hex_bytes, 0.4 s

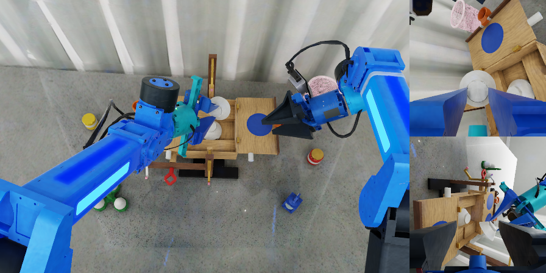R 147 615 312, -85 52 -9, -51 -86 -6, 61. L 24 630 354, 63 58 52, -21 77 -60, 27. Camera 802, 1 91 42, 100 -1 0

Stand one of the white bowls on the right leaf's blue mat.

7718F98475D972AA812A487B79A7B59EA9B2D87FFF
